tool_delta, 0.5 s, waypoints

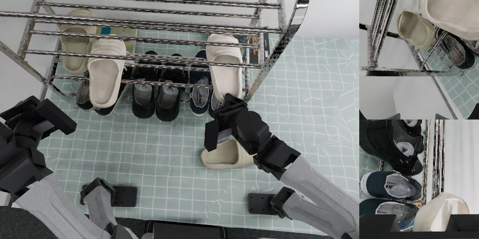R 153 684 279, -43 44 79, -3 -88 47, 18. L -405 602 209, -15 51 85, 44 80 -41, 54. Camera 915, 0 96 30, 100 0 0

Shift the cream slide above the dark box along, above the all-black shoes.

R506503490495496496487 L500500500500500500501
